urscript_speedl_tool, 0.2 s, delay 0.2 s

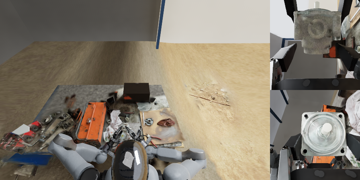R -87 1044 532, -71 -4 70, 7 99 13, 75. L -122 1043 534, 57 -14 81, 6 99 13, 80. Camera 1244, 0 71 71, 100 0 0

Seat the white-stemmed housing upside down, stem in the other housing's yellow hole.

speedl(in_tool([0.000, 0.000, 0.000, 0.00, 0.00, 0.00]), a=5) # right
rq_move(166) # right
speedl(in_tool([-0.005, 0.005, 0.009, 0.00, 0.00, 0.00]), a=5) # left
rq_move(173) # left
